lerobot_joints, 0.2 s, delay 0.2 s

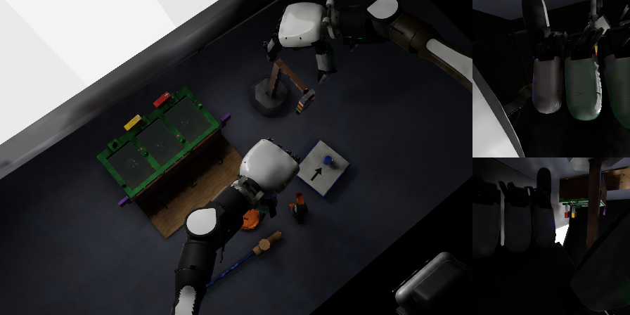R joints -32 -80 120 -78 39 32, 557 -218 62, -30 55 -78, -91 -41 7, 95, tips 25 134 70, 27 12 78, 19 75 5, 35 73 -7, 50 72 -24. L joints 24 -73 70 83 -31 -10, 377 -15 104, -53 -38 -76, 39 -90 17, 42, tips 38 -112 66, 38 -44 70, 19 -76 8, 34 -74 -5, 46 -74 -24. Camera 274 178 1218, 17 -14 -97, -62 -78 0
{"right_j1.pos": -32.5, "right_j2.pos": -79.6, "right_j3.pos": 119.8, "right_j4.pos": -78.4, "right_j5.pos": 38.6, "right_j6.pos": 31.6, "right_grip.pos": 100, "right_thumb_x.pos": 24.8, "right_thumb_y.pos": 134.5, "right_thumb_z.pos": 69.7, "right_index_x.pos": 26.8, "right_index_y.pos": 12.3, "right_index_z.pos": 78.5, "right_middle_x.pos": 19.3, "right_middle_y.pos": 75.4, "right_middle_z.pos": 5.0, "right_ring_x.pos": 35.3, "right_ring_y.pos": 73.0, "right_ring_z.pos": -7.2, "right_little_x.pos": 49.7, "right_little_y.pos": 72.2, "right_little_z.pos": -24.1, "left_j1.pos": 23.7, "left_j2.pos": -72.9, "left_j3.pos": 69.9, "left_j4.pos": 83.5, "left_j5.pos": -30.9, "left_j6.pos": -9.9, "left_grip.pos": 44, "left_thumb_x.pos": 38.2, "left_thumb_y.pos": -111.8, "left_thumb_z.pos": 66.5, "left_index_x.pos": 38.3, "left_index_y.pos": -44.5, "left_index_z.pos": 70.1, "left_middle_x.pos": 19.2, "left_middle_y.pos": -75.9, "left_middle_z.pos": 8.1, "left_ring_x.pos": 34.0, "left_ring_y.pos": -73.5, "left_ring_z.pos": -5.4, "left_little_x.pos": 45.8, "left_little_y.pos": -73.7, "left_little_z.pos": -24.1}

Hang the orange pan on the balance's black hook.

{"right_j1.pos": -32.5, "right_j2.pos": -79.6, "right_j3.pos": 119.8, "right_j4.pos": -78.4, "right_j5.pos": 38.6, "right_j6.pos": 31.6, "right_grip.pos": 100, "right_thumb_x.pos": 24.9, "right_thumb_y.pos": 134.5, "right_thumb_z.pos": 69.7, "right_index_x.pos": 26.8, "right_index_y.pos": 12.3, "right_index_z.pos": 78.5, "right_middle_x.pos": 19.3, "right_middle_y.pos": 75.4, "right_middle_z.pos": 5.0, "right_ring_x.pos": 35.3, "right_ring_y.pos": 73.0, "right_ring_z.pos": -7.2, "right_little_x.pos": 49.7, "right_little_y.pos": 72.2, "right_little_z.pos": -24.1, "left_j1.pos": 28.6, "left_j2.pos": -70.5, "left_j3.pos": 76.9, "left_j4.pos": 76.0, "left_j5.pos": -42.4, "left_j6.pos": -19.1, "left_grip.pos": 50, "left_thumb_x.pos": 38.2, "left_thumb_y.pos": -111.8, "left_thumb_z.pos": 66.5, "left_index_x.pos": 38.3, "left_index_y.pos": -45.2, "left_index_z.pos": 70.0, "left_middle_x.pos": 19.2, "left_middle_y.pos": -75.9, "left_middle_z.pos": 8.1, "left_ring_x.pos": 34.0, "left_ring_y.pos": -73.5, "left_ring_z.pos": -5.4, "left_little_x.pos": 45.8, "left_little_y.pos": -73.7, "left_little_z.pos": -24.1}
